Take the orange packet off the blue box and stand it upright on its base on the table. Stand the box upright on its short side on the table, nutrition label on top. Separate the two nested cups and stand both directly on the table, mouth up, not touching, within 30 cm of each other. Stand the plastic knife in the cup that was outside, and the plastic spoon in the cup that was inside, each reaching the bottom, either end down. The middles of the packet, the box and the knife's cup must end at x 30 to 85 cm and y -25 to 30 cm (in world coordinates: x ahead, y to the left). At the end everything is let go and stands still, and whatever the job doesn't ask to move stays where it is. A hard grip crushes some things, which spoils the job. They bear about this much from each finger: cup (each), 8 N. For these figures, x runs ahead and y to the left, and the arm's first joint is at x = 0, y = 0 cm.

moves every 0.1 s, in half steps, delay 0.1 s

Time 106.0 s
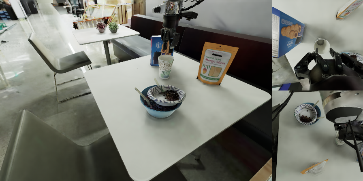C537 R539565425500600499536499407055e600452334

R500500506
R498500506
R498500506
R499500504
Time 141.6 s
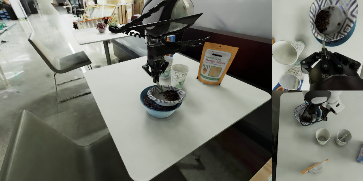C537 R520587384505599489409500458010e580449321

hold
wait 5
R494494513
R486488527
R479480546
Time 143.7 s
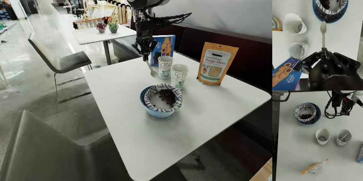C537 R508569410506599490408502462010e575458329

R519428522523506500491
R541430509534514499491
R552432498541520501491
R564438486545524502491
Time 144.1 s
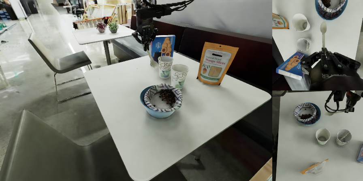C537 R511556416508600504406508468010e578452323

R572440478547524502491
R580446474546524504491
R583450471548524507491
R583456469547522511491
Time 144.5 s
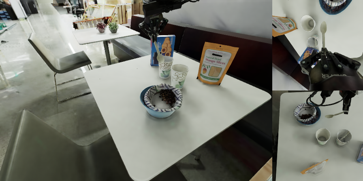C537 R522546416512596527403516484010e586441311

R584460467546522513491
R584468465546520514491
R582472464543520516491
R554484467529512514491
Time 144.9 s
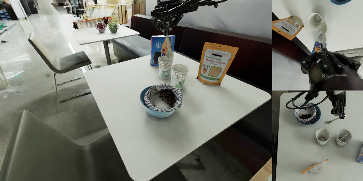C537 R536539414514586549401516502010e596434300

R546492467525510513491
R538496473525508513491
R536498481525508513491
R525502484517504513491
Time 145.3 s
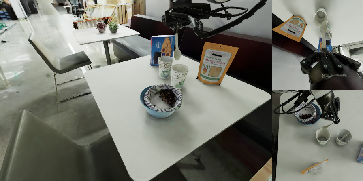C537 R545537411516578561401511511010e602431294

R522504487513502512491
R517504490514500510491
R517506492512500509491
R513508491510500509491
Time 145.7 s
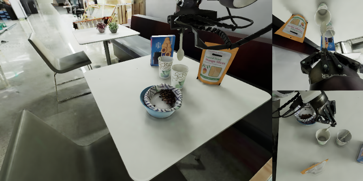C537 R549537410515573567401506516010e606431291

R511508491508500508491
R508508492508500508491
R508508492508498508491
R506508493506498508491
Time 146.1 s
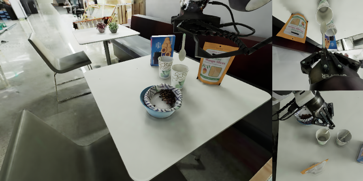C537 R553537409516569571402503519010e607430290

R500508492503496505491
R494506492499496504491
R491506494497494503491
R489506495497494503491
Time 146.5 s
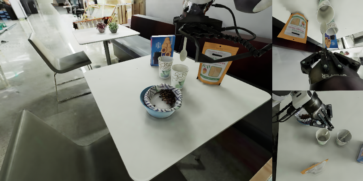C537 R554537409515567572402501520010e608430289

R489506495497494503491
R490506497498494501491
R494504498
R496502499
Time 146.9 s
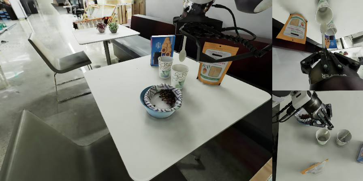C537 R553538408513568572402499518010e608430289

hold
hold
hold
hold
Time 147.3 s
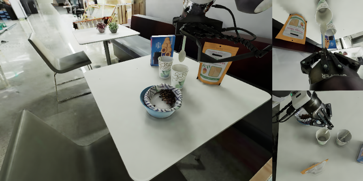C537 R553538408512568572402499518010e608430289

hold
R501528498
R500554492
R498584491
R497602495
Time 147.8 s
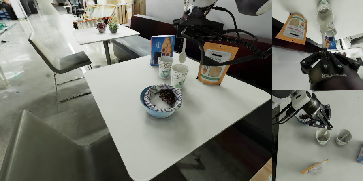C537 R553542407512568573401502515010e606431291

R494584500
R492582506499506504491
R489574509501504504491
R488568513503504505491
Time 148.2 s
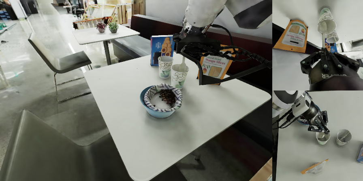C537 R554554405513569572401503516010e602432296

R488550515503504505491
R487544517501504504491
R487536519503504505491
R487534517503504505491
